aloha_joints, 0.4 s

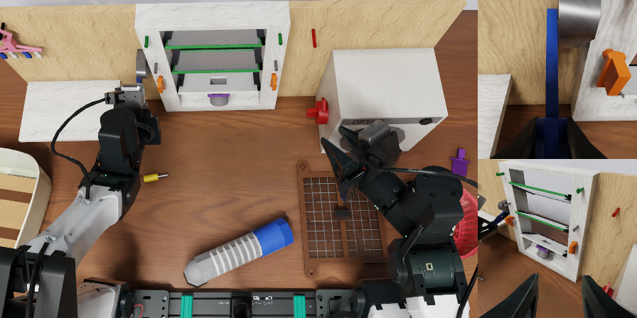R joints 4 36 34 -11 -30 -7, 263 -152 301, 82 54 -20, 55 -83 0, 32. L joints -8 82 33 21 -9 -5, 400 214 150, 89 2 -45, 2 -100 0, 20. Camera 13 8 914, 33 0 -94, 0 -100 0
[-0.141, 1.423, 0.577, 0.362, -0.157, -0.082, 0.22, 0.063, 0.620, 0.597, -0.198, -0.520, -0.119, 0.35]

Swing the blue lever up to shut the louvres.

[-0.136, 1.355, 0.727, 0.049, -0.143, -0.095, 0.20, 0.063, 0.620, 0.597, -0.198, -0.520, -0.119, 0.35]
